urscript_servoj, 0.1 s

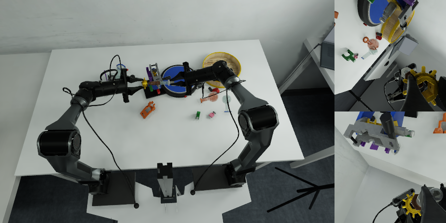R joints 10 100 -75 65 58 58, 371 -51 214, 20 82 -53, -93 -2 -38, 14. L joints -2 91 -59 -82 58 -13, 363 95 231, 37 -85 -36, 62 -6 78, 27. Camera -144 -4 924, 46 -1 -89, -6 -100 -1
servoj([0.1792, 1.7496, -1.3175, 1.1263, 1.0142, 1.0134]) # right
rq_move(220) # right
servoj([-0.0350, 1.5813, -1.0364, -1.4236, 1.0047, -0.2275]) # left
rq_move(186) # left

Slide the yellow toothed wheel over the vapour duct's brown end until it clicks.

rq_move(255) # right
servoj([-0.0350, 1.5813, -1.0328, -1.4286, 1.0030, -0.2244]) # left
rq_move(219) # left
